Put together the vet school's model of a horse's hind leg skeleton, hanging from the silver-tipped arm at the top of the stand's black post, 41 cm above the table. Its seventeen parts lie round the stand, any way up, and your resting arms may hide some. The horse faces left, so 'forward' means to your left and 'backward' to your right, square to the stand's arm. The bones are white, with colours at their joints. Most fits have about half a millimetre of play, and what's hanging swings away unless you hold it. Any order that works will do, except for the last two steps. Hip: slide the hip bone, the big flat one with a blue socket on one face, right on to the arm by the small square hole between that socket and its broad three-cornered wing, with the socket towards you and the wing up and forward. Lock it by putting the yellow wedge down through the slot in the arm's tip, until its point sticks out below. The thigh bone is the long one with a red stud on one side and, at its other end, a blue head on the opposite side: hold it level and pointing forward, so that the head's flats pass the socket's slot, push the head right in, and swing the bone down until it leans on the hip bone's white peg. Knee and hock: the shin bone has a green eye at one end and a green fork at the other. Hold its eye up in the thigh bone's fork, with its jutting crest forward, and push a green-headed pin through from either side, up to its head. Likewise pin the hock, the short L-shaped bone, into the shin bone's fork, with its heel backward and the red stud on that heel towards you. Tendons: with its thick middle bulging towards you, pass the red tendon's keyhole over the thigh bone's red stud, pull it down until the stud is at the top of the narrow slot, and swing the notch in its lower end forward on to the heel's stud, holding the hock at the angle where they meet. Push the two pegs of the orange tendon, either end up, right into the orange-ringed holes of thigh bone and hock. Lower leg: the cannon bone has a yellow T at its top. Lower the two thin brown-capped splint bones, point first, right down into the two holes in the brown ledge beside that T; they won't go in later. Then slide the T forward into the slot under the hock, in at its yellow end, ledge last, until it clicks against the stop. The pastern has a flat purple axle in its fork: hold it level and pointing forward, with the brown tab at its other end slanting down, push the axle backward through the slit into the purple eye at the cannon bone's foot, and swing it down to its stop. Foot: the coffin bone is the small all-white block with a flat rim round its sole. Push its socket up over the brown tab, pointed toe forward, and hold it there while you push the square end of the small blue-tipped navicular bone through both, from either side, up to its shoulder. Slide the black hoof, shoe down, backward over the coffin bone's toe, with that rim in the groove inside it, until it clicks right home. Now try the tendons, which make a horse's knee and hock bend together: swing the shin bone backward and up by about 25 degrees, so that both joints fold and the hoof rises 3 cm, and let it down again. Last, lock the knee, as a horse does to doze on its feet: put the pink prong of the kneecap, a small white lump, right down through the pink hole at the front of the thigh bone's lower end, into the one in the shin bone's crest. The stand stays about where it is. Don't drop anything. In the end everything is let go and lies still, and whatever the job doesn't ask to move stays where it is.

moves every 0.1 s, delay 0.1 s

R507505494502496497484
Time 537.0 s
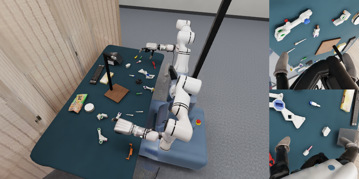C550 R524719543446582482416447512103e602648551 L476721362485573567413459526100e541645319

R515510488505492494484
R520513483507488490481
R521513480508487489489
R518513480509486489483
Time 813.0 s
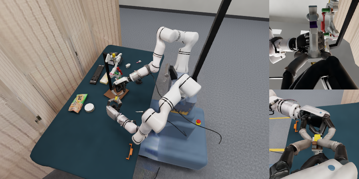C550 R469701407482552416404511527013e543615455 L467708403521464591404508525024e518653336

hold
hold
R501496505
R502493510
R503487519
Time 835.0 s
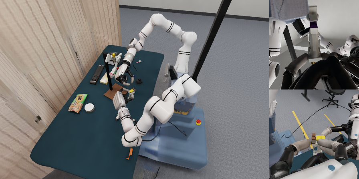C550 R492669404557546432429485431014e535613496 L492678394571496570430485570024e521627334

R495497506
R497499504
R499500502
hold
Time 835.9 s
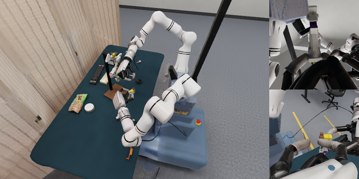C550 R496666413556544430429482432016e538610503 L492678394571496570430485570024e521627334

R524478547489507499506
R524478547489508500505
R522478548489511500505
R520479550489513500505
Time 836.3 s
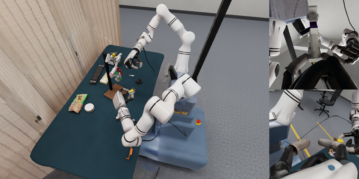C550 R506658431549533419423473442017e547607519 L492678394571496570430485570024e521627334

R515482548489515500506
R510486546490517501505
R504491541491518500506
R498496538492519499505
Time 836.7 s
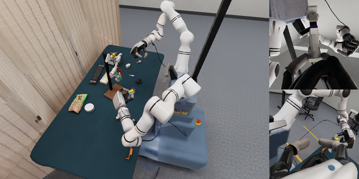C550 R512652449531521407414465463020e559607531 L492678394571496570430485570024e521627334

R493503534494519498506
R489508531495520498505
R484514527496520497505
R482518524496519496505
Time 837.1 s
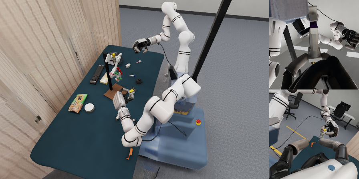C550 R509653462505514401407464490022e563611537 L492678394571496570430485570024e521627334

R479525521498519495506
R477529518498519494505
R474534515498518493506
R473538513499518492505
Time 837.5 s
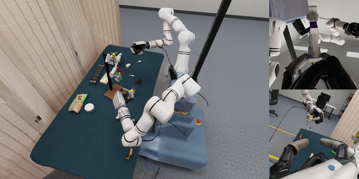C550 R501664470479513403406470516024e560623540 L492678394571496570430485570024e521627334

R472543511500518491506e484544499
R472545509500517490505e484546495
R473549507500516490506
R474550505501516490505
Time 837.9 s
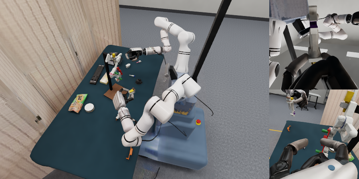C550 R489681475458519411410480538027e553640539 L492678394571496570430485570024e521627334

R475551502501514489500
R476551500501513488500
R482542499501510490500
R487532497501507493500
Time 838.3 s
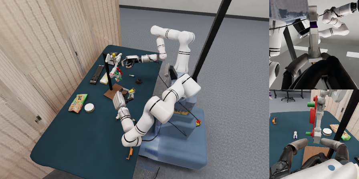C550 R479701477445528421417491555027e546654532 L492678394571496570430485570024e521627334

R492521498501504495500
R495514498500502496500
R498507499
R499503498
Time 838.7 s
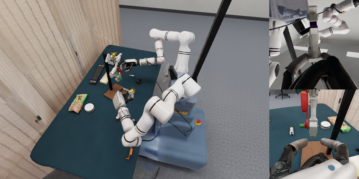C550 R476709477442532425420496560027e544658528 L492678394571496570430485570024e521627334

R500501498
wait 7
L502513507501499499490
L504526515
L505523513
